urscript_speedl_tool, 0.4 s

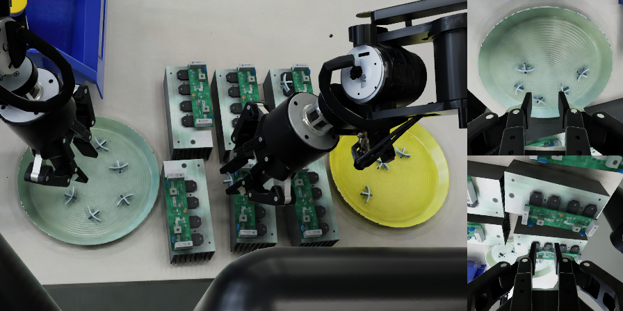R 133 747 302, -38 92 -8, 26 2 -97, 26. L -58 782 324, 33 94 -7, 27 -2 96, 34. Camera 850, 16 90 40, 98 -17 0

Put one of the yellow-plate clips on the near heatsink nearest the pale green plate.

speedl(in_tool([-0.060, -0.012, 0.048, 0.05, -0.06, 0.23]), a=5) # right
rq_move(255) # right
speedl(in_tool([0.065, -0.058, 0.011, 0.07, 0.04, 0.09]), a=5) # left
rq_move(158) # left
